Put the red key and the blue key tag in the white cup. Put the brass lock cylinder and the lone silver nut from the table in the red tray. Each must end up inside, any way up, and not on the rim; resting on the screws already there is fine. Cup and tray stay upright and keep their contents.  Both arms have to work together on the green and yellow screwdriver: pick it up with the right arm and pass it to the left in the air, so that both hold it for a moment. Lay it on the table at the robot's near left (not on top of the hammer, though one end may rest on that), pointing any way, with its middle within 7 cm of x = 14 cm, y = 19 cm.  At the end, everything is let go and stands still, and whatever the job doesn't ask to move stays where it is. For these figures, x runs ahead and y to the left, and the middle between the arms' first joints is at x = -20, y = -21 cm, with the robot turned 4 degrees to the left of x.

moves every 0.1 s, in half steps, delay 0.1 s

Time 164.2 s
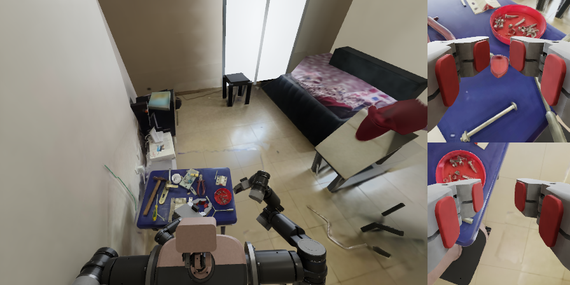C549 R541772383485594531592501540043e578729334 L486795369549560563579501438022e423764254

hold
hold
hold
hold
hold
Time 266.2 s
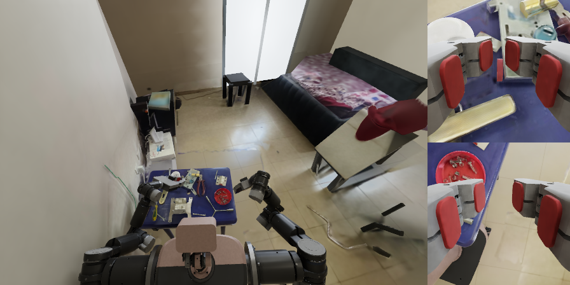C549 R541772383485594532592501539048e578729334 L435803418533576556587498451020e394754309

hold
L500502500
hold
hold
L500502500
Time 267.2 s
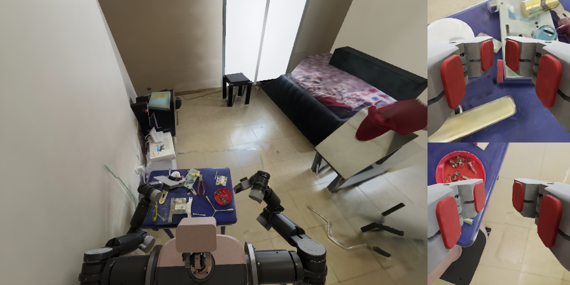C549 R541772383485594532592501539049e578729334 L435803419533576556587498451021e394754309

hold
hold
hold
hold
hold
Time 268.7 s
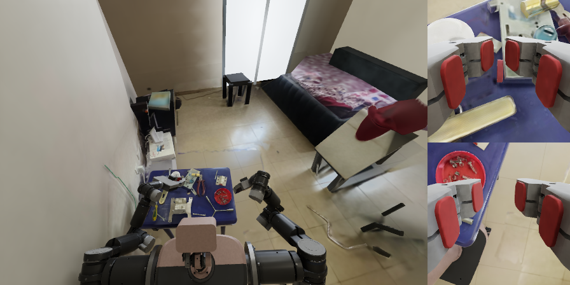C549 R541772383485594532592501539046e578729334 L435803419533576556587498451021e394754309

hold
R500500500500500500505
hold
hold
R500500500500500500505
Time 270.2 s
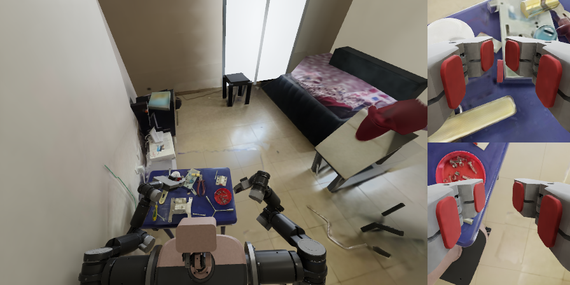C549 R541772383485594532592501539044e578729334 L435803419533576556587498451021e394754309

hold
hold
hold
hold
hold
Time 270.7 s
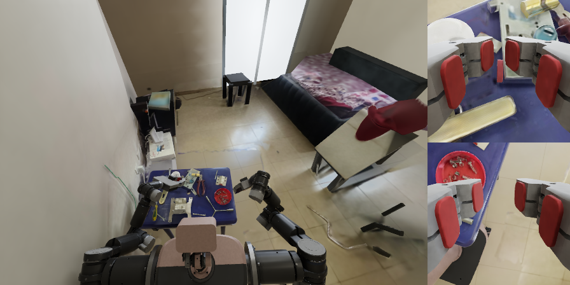C549 R541772383485594532592501539047e578729334 L435803419533576556587498451021e394754309

hold
R500500500500500500505
hold
hold
hold
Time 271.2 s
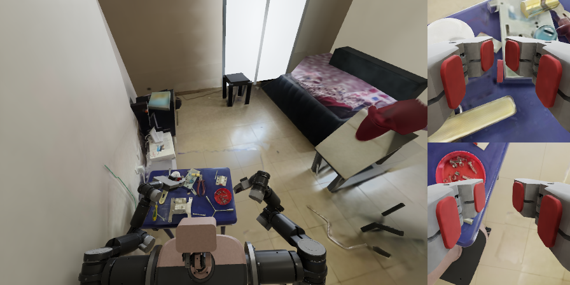C549 R541772383485594532592501539046e578729334 L435803419533576556587498451021e394754309

hold
hold
hold
R500500500500500500506
L499502498500500500490
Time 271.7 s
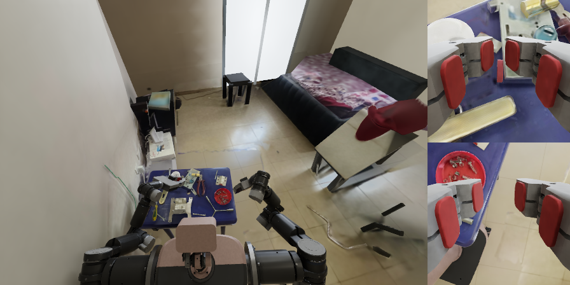C549 R541772383485594532592501539048e578729334 L435803419533576556587498451021e394754309

L499502498500500500490
hold
hold
hold
hold
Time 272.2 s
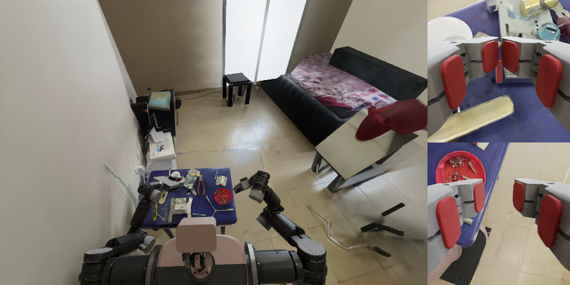C549 R541772383485594532592501539046e578729334 L435803418533576556587498451010e394754309

hold
hold
hold
R500500500500500500505
hold
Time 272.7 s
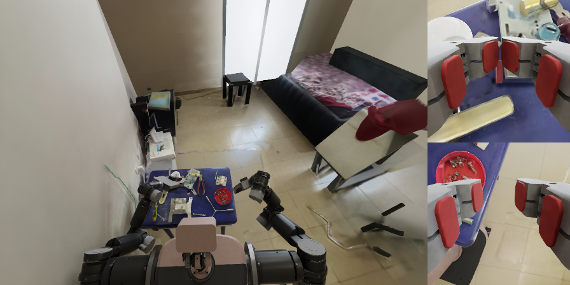C549 R541772383485594532592501539048e578729334 L435803418533576556587498451010e394754309

hold
hold
hold
hold
hold
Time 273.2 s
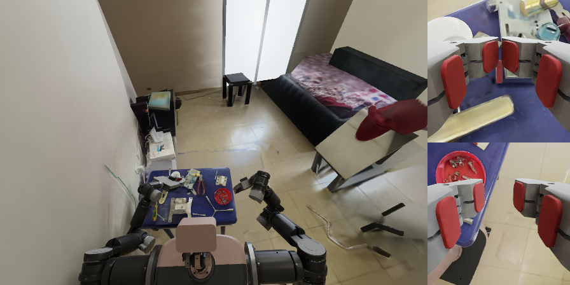C549 R541772383485594532592501539045e578729334 L435803418533576556587498451010e394754309

hold
hold
hold
R500500500500500500505
hold
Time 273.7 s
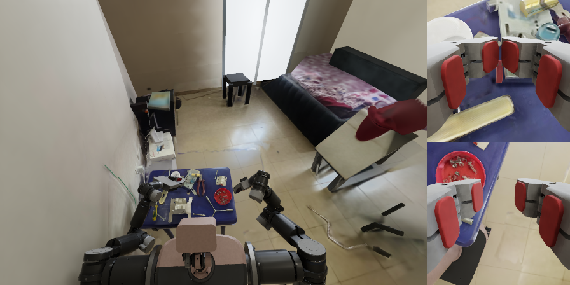C549 R541772383485594532592501539048e578729334 L435803418533576556587498451010e394754309

hold
hold
hold
hold
hold
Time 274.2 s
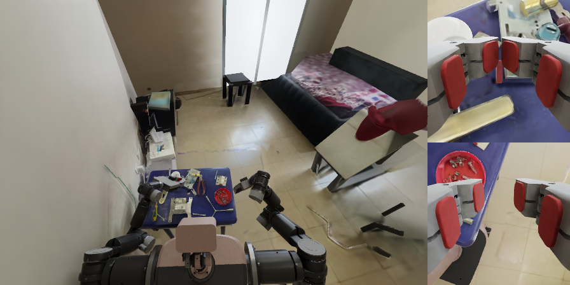C549 R541772383485594532592501539043e578729334 L435803418533576556587498451010e394754309

R500500500500500500505
hold
hold
hold
hold
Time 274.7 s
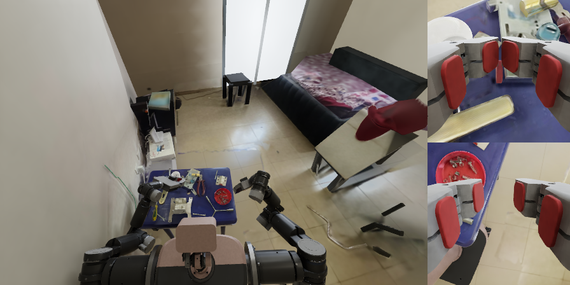C549 R541772383485594532592501539048e578729334 L435803418533576556587498451010e394754309

hold
hold
R500500500500500500505
hold
hold
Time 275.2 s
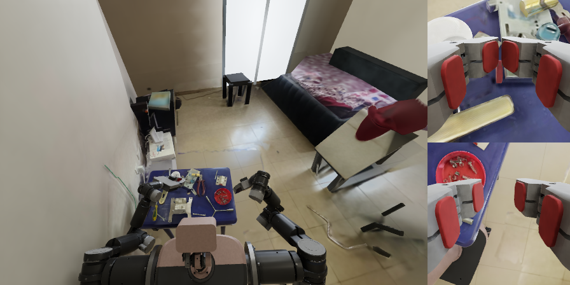C549 R541772383485594532592501539042e578729334 L435803418533576556587498451010e394754309

R500500500500500500505
hold
hold
hold
hold
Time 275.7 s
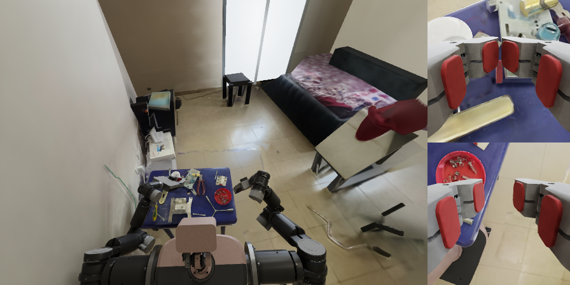C549 R541772383485594532592501539049e578729334 L435803418533576556587498451010e394754309

hold
hold
R500500500500500500505
hold
hold
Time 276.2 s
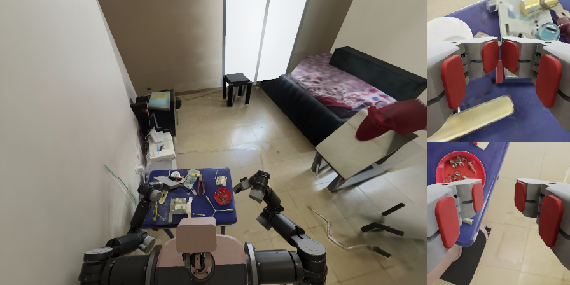C549 R541772383485594532592501539045e578729334 L435803418533576556587498451010e394754309

hold
hold
hold
hold
hold
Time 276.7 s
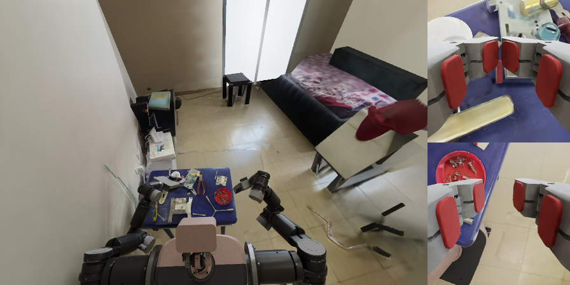C549 R541772383485594532592501539046e578729334 L435803418533576556587498451010e394754309

hold
hold
R500502500500500500506
hold
hold
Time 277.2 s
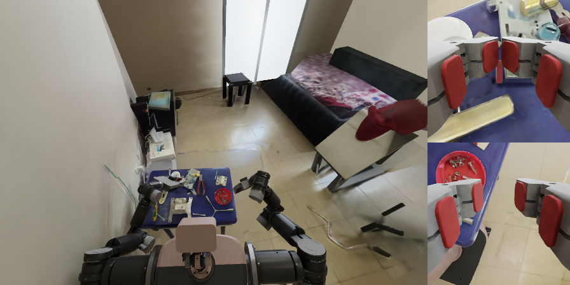C549 R541772383485594532592501539043e578729334 L435803418533576556587498451010e394754309

hold
hold
hold
hold
hold
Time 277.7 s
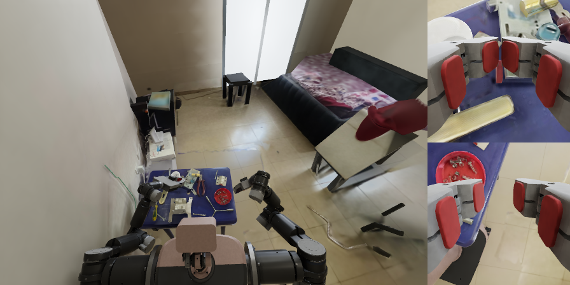C549 R541772383485594532592501539049e578729334 L435803418533576556587498451010e394754309

hold
hold
R500500500500500500505
hold
hold
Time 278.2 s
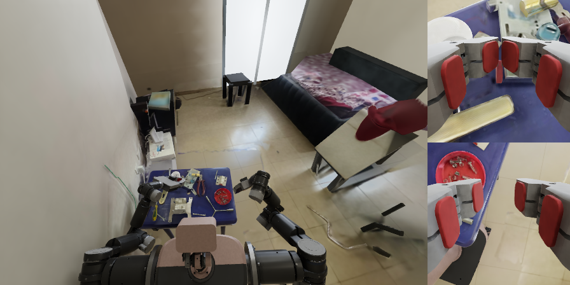C549 R541772383485594532592501539045e578729334 L435803418533576556587498451010e394754309

hold
hold
hold
hold
R500500500500500500506
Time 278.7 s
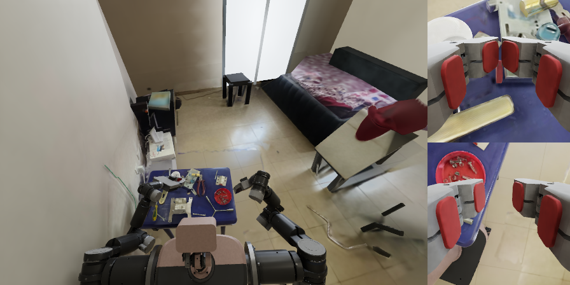C549 R541772383485594532592501539048e578729334 L435803418533576556587498451010e394754309

hold
hold
hold
hold
hold
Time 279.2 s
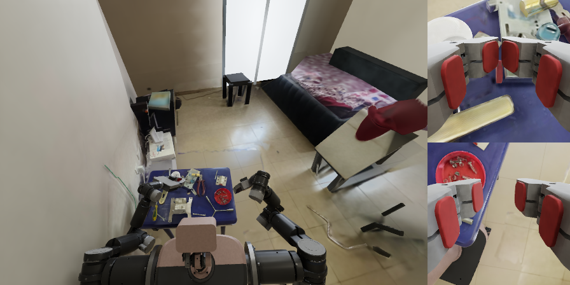C549 R541772383485594532592501539046e578729334 L435803418533576556587498451010e394754309

hold
hold
hold
hold
R500500500500500500505
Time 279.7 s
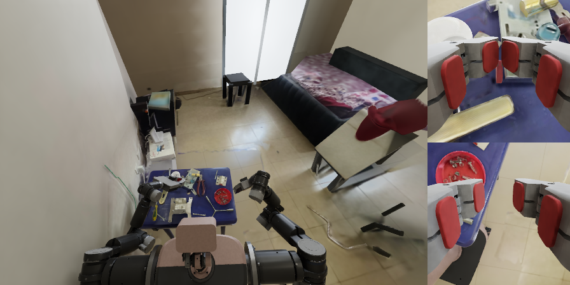C549 R541772383485594532592501539049e578729334 L435803418533576556587498451010e394754309

hold
hold
R500500500500500500505
hold
hold
